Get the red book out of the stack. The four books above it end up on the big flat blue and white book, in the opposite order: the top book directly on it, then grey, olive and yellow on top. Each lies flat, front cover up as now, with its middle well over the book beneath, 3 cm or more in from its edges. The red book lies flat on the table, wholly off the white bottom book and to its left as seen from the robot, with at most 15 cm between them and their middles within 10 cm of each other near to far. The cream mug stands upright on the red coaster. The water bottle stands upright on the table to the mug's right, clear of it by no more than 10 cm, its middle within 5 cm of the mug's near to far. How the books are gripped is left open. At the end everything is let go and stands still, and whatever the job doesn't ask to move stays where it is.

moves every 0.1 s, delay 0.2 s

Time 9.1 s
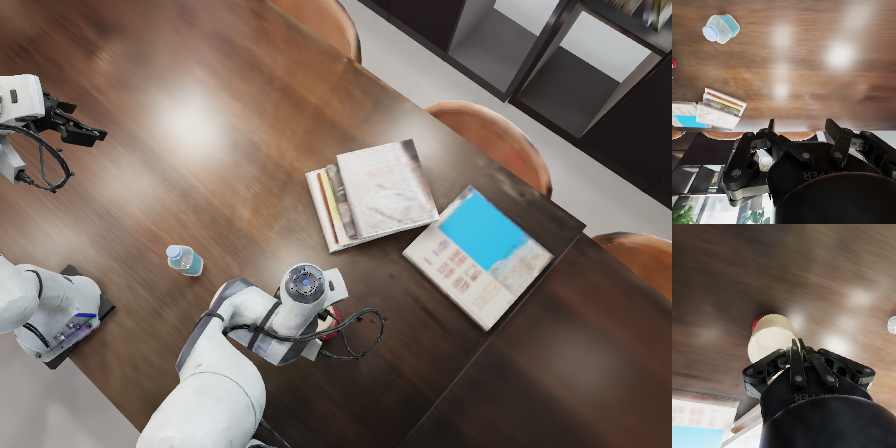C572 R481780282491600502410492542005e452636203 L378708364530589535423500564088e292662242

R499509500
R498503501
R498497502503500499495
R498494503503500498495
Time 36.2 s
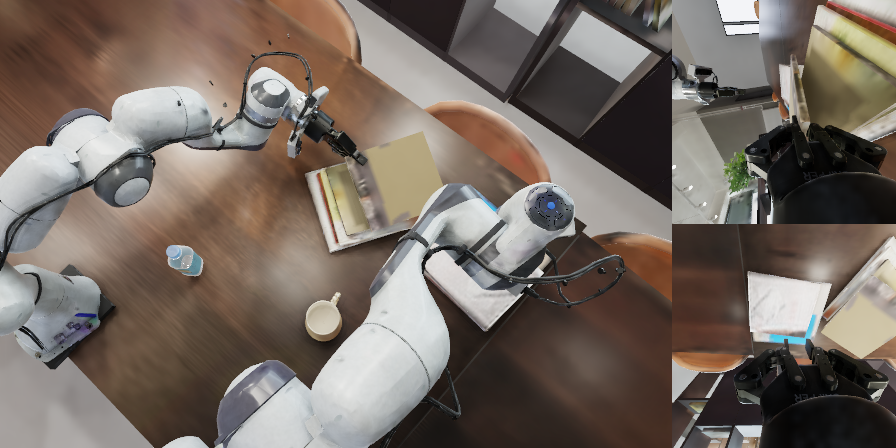C572 R584738316513598516422500563034e489654225 L521774372580520443491597522014e390701342

L545495429500486501490
L545497432500486501490
L546498433500486501490
L548499434500486501490
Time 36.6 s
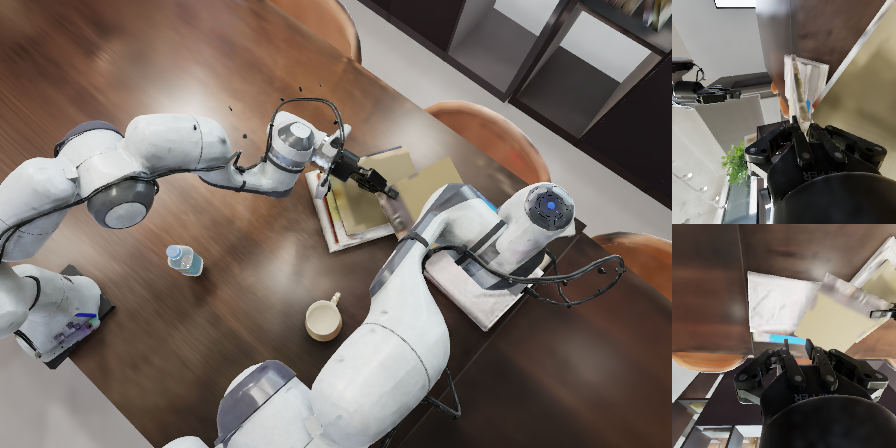C572 R584738316513598516422500563034e489654225 L537774352586520453488597521014e396695331

L552499434501486500490
L556499435501486500490
L552507445501487499490
L547515455501489499490
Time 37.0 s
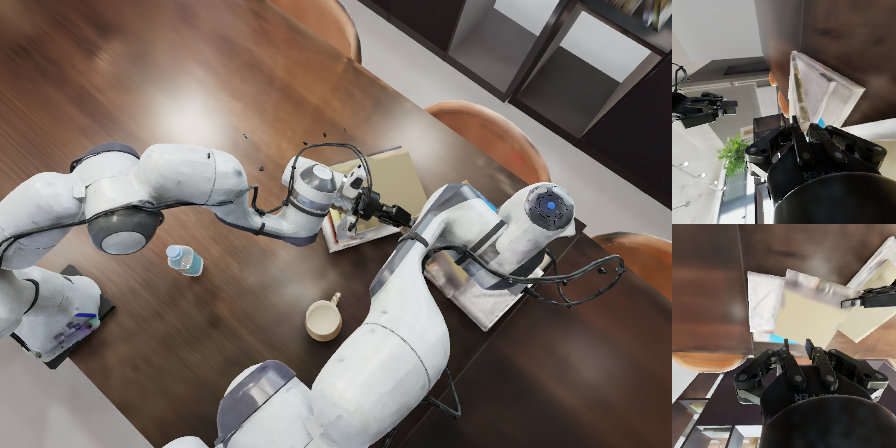C572 R584738316513598516422500563034e489654225 L554773328592522467484597518014e404696318

L532524476504492501514
L520529493508495504505
L512528505515496510534
L507527507521498518526
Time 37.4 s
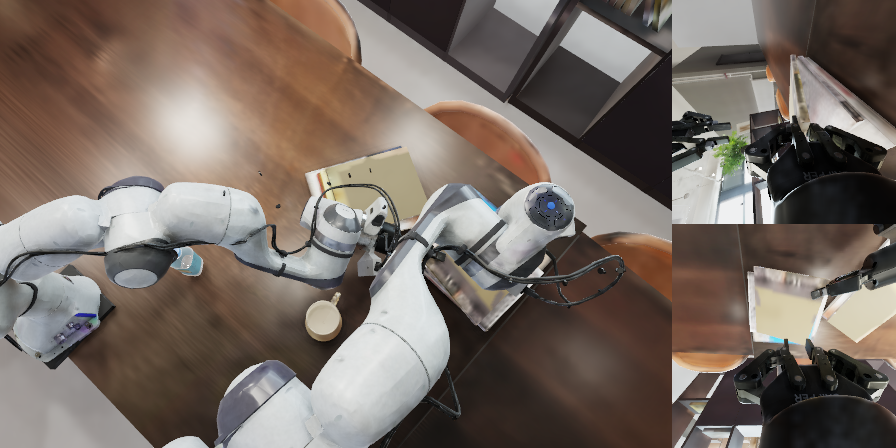C572 R584738316513598516422500563034e489654225 L565776312594524475480596518018e410706307

L500520507519498517530
L495513506516498513517
L486508511511498508505
L479506520506499505500
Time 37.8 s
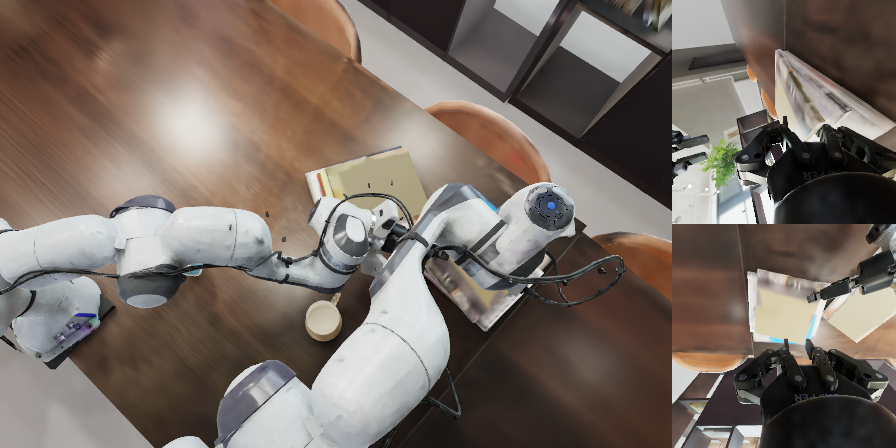C572 R584738316513598516422500563034e489654225 L567783316590540481468589532049e412714301

L475497526504499504500
L471488528503500504500
L463477534502503503500
L456471539501507503500
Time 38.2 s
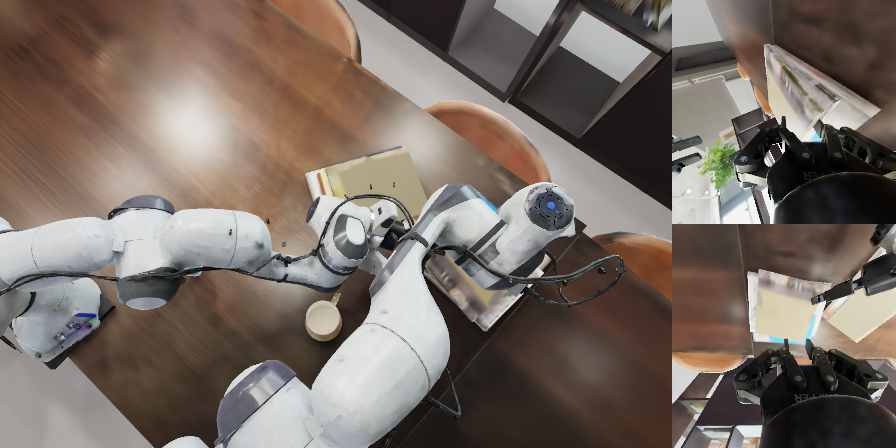C572 R584738316513598516422500563034e489654225 L564784321589544485464586536051e411711301

R488507506502504501500 L441480551500511503500e470427545
R476515513503508502500 L428494560500514503500e465434551
R455526523504514504500 L420507564500516504500
R438534530505518505500 L417513564500517504500
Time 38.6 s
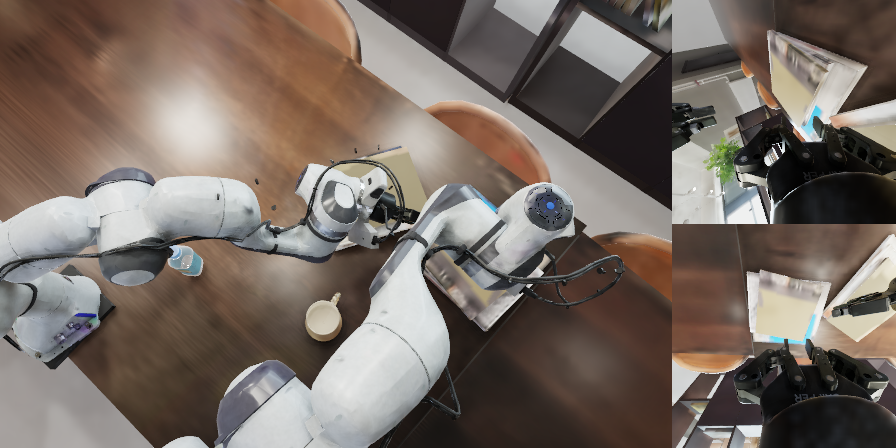C572 R584739316513598516424500565034e489654225 L557774336589542481467586538051e407698310

R427538534506521506500 L418515561500517504500
R422538534507522507500 L421514560501517504500
R422538531507523507500 L424513560501517503500
R424537529507524507500 L427512561501516503500
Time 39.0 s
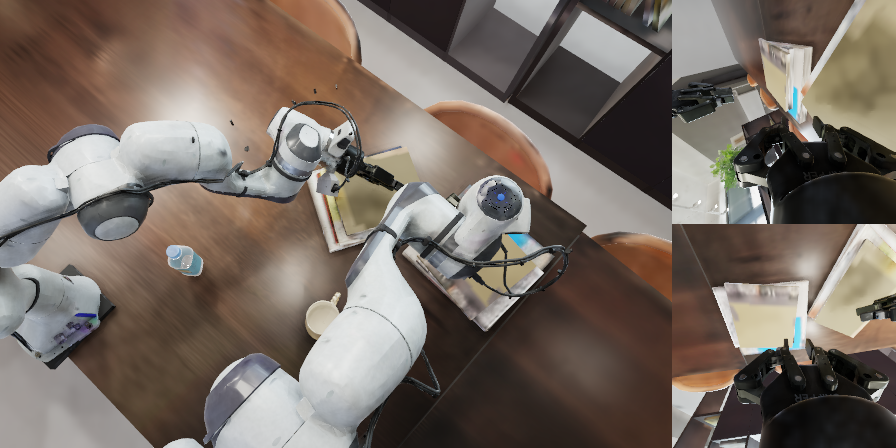C572 R568751327512597519437493577034e485654228 L537773360585541467475587542051e397688326

R430539527507523507500 L430514561501515503500
R436540525507521507500 L435515562501515502500
R454545518505517505500 L452528547501512502500
R470550514504513504500 L467542533500510502500
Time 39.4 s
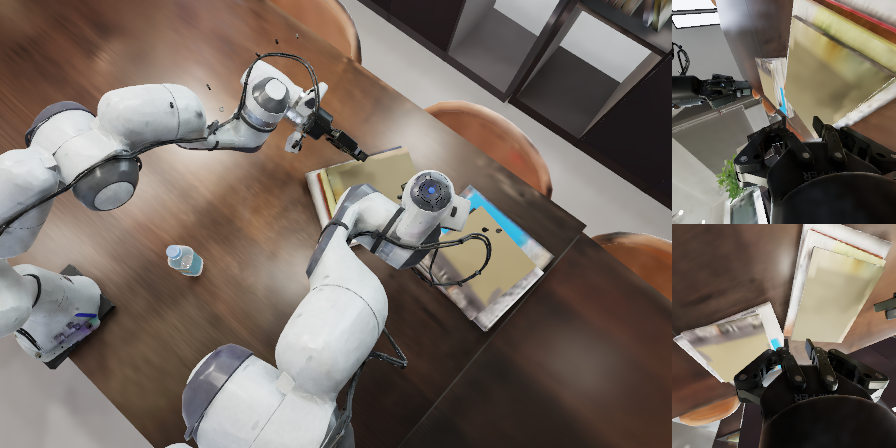C572 R548762337511597522455485588034e480653232 L518773377579541455481587545051e389688337

R488554508502508503500 L486557511500506503500
R499555506501505502500 L499566495501504503500
R505548504501503501500 L505560486502503503500
R506540505 L506550484502502502500
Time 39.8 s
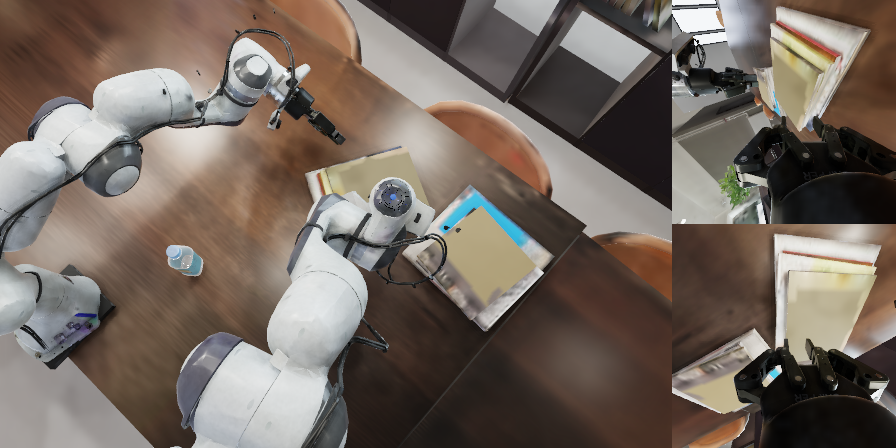C572 R533777341510596525468480593034e479656237 L503780391574540447485588546051e385697345

R505529506 L505533490502501502500
R505522506 L503520496503500502500
R505512507 L501513500503500502500
R505506507 L500511501503500502500e500503501
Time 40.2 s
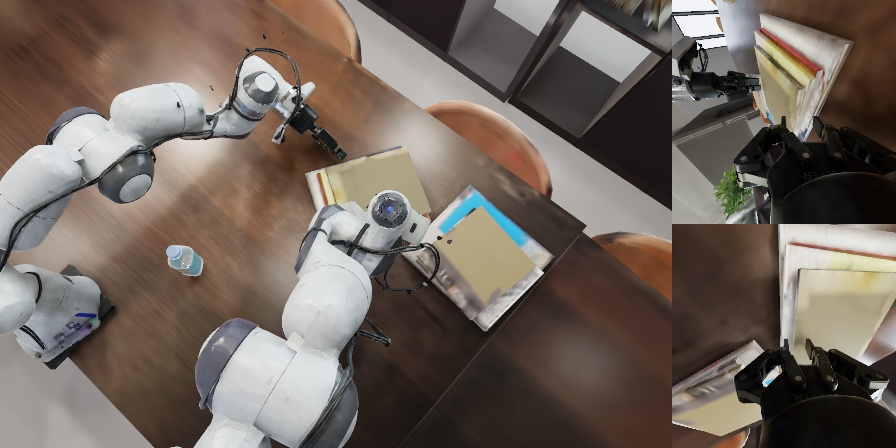C572 R533790341510596525469479593034e482661242 L505792387573540445486588546051e387705346

R506503507 L499512500502500502500
R505503507 L498513499
R505503506 L497512500
R505503506 L496509500
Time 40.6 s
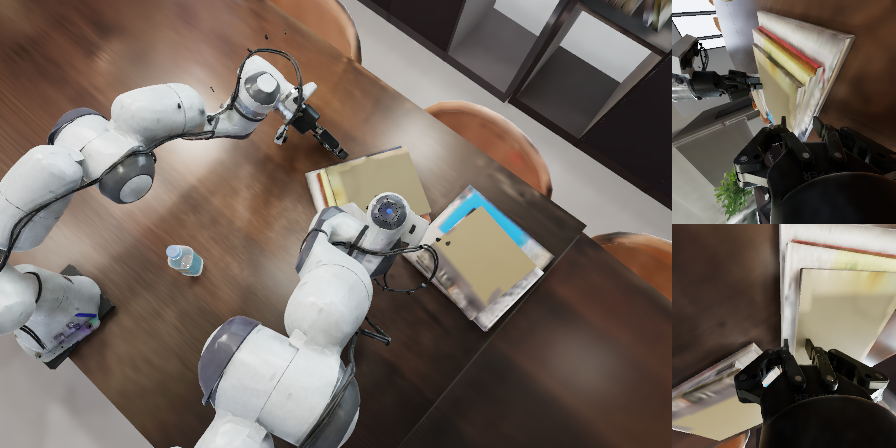C572 R533791341510596525469479593034e482663242 L506792387573541445486587547051e387706346

R505503506 L497505500
R503503504
R502503502
R501502500
